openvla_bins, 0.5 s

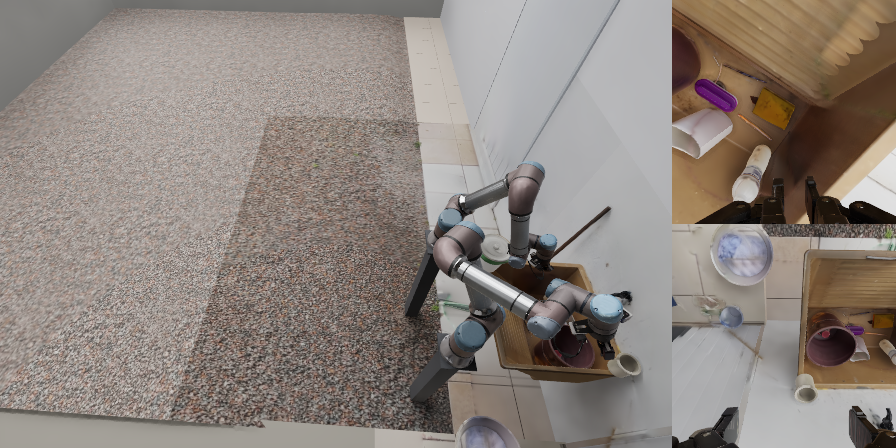R 926 413 1202, 46 56 69, 7 -79 61, 88. L 1151 245 1927, 33 52 79, -47 -63 62, 20. Camera 2095, 0 -61 -80

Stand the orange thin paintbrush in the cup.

128 128 128 128 128 128 255 165 213 189 101 54 72 59
